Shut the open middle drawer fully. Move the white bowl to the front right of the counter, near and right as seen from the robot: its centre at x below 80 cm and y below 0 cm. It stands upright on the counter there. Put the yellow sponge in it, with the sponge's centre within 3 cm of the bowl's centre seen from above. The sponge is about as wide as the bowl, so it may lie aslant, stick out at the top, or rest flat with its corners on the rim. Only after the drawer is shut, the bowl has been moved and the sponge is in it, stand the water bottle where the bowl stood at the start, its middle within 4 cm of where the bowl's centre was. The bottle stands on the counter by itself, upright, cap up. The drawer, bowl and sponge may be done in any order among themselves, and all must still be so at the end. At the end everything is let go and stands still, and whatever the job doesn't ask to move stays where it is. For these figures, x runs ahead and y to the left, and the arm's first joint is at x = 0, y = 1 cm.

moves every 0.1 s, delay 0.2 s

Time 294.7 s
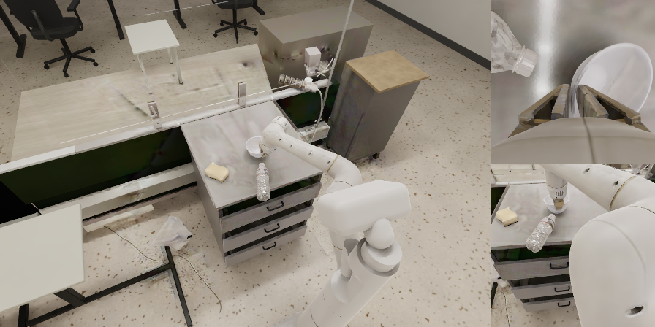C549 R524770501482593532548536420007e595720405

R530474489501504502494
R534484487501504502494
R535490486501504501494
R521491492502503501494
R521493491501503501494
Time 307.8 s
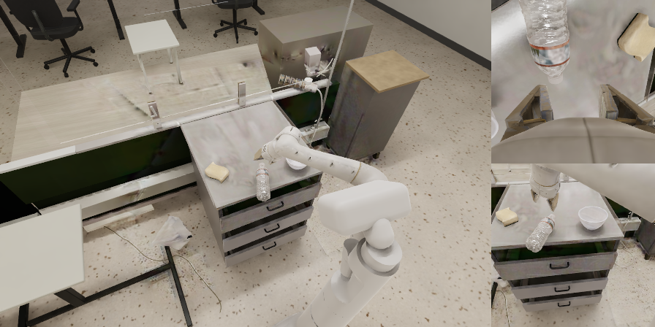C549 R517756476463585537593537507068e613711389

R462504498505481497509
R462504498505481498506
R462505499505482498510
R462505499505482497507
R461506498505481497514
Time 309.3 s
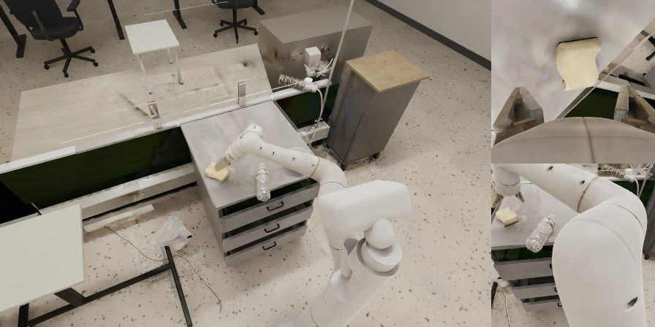C549 R474761476451585522559514580114e584721406

R492500499501497500506
R492501499501497499500
R493500499501497499500
R493500499501497500500
R493500499501497500500
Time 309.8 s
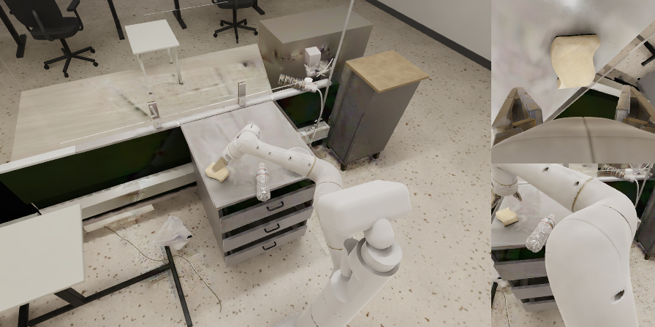C549 R471762476451585520554511583119e581723407

R493500499
R495500498
R497500499
R498499499
R498499499
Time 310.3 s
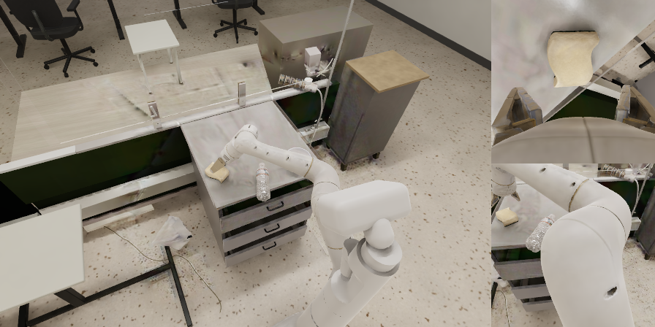C549 R469762476451585520552511585119e579724408

hold
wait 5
R497512501502499499500
R495524502503499498500
R494530501503499497500
R495526502503499498500
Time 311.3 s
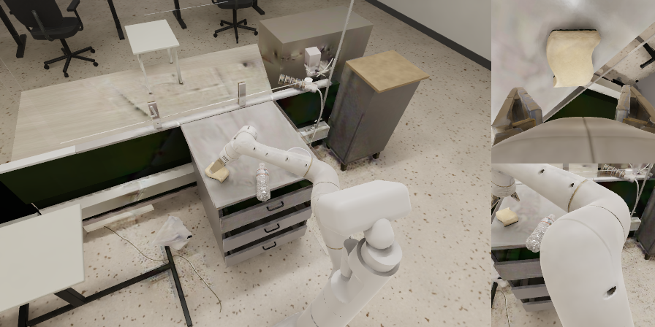C549 R468766476452585521552508585119e578724408

R496522501502499498500
R498515500
R498512500502500499500
R497511500
R497510499
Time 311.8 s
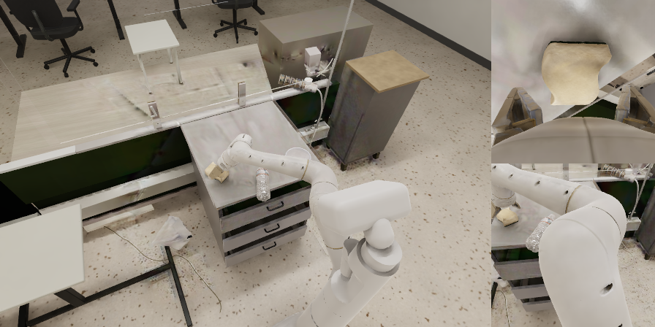C549 R466776478454585525552503586119e577725409

R498508500501499499500
R499508500
R498506499
R498506499
R498507499501500500500
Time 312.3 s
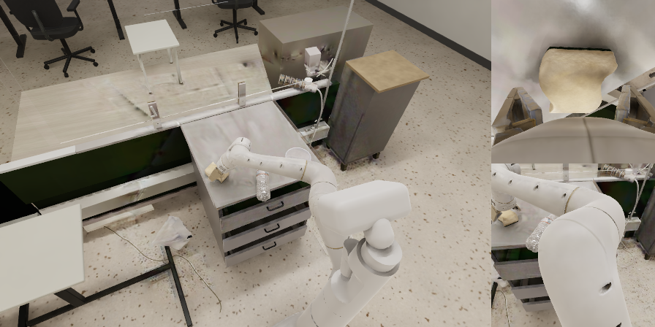C549 R465779478455585526551501586119e577725409

R498507500
R499503499500499499460
R499501499500500499460
R499501499500500500460
R500501500500500500460
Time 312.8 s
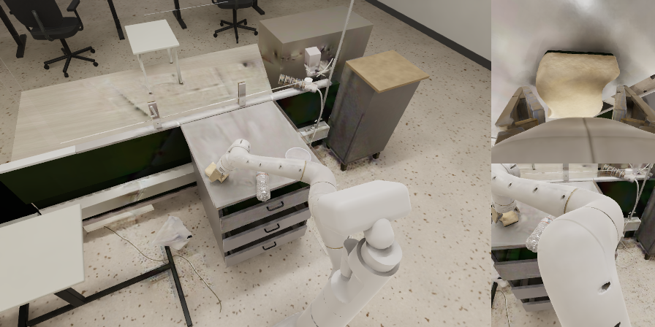C549 R464781478455586526551500586087e576725409

R500501500500500500460
R501501500500500500460
R501501500500500500460
R501501500500500500460
R500500500
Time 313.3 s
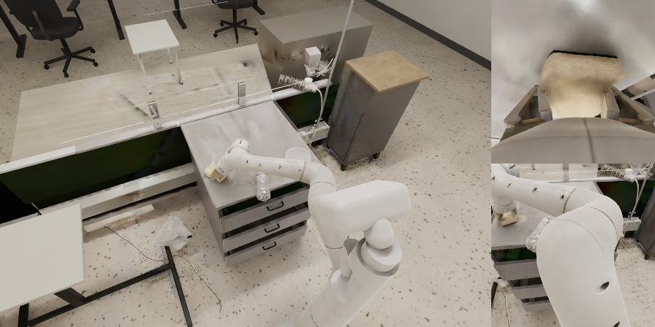C549 R464781478455585526551500586070e576725409

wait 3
R500487500
R501475500
R502458500
R505448500501501501490
R516458502501503502490
R525473503500504501490
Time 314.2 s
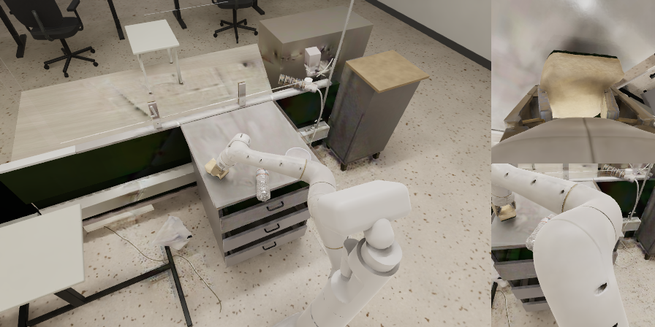C549 R467768478457586527552499585070e577724408

R533480506500505500490
R522486504500503501490
R525492504500503501490
R531497505500504500490
R537495507501505501490
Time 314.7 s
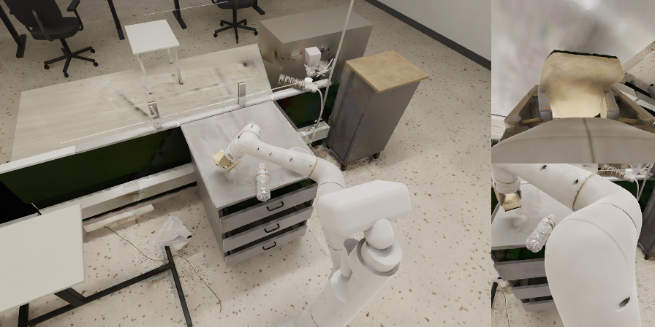C549 R479760480458586529557500582070e584720405

R526495504501504501490
R527495504500504500490
R530497504500504500490
R537497506500505501490
R526496504500504501490
